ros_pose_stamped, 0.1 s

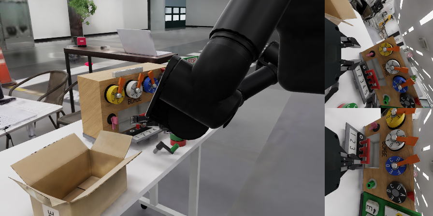R 467 -63 104, 91 -3 -41, -3 -100 1, 0. L 438 135 149, 95 -7 -32, -18 -92 -35, 39. Camera -128 780 500, 55 -76 -33, -81 -58 0
right_pose: {position: {x: 0.4673, y: -0.0628, z: 0.1040}, orientation: {x: 0.839, y: -0.009, z: 0.544, w: 0.015}}
right_gripper: {position: 0.0000}
left_pose: {position: {x: 0.4381, y: 0.1346, z: 0.1494}, orientation: {x: -0.791, y: 0.182, z: -0.577, w: 0.090}}
left_gripper: {position: 0.0389}

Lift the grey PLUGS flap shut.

right_pose: {position: {x: 0.4521, y: -0.0679, z: 0.1126}, orientation: {x: 0.844, y: 0.049, z: 0.533, w: -0.024}}
left_pose: {position: {x: 0.4495, y: 0.1342, z: 0.1457}, orientation: {x: -0.766, y: 0.240, z: -0.580, w: 0.139}}
left_gripper: {position: 0.0377}
